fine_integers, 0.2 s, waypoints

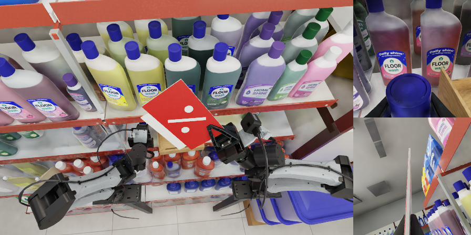R 77 -50 504, 25 64 73, 93 5 -36, 3. L 257 183 157, 99 -4 -14, -5 -100 -4, 30. Camera -136 41 959, 48 -1 -88, -3 -100 -1
7695,-5009,50417,-7739,-2631,-13208,286,25721,18291,15701,-23736,1004,-20555,2991

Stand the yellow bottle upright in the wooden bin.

7714,-5000,50402,-7750,-2627,-13207,0,25479,18322,16775,-23582,463,-20932,0
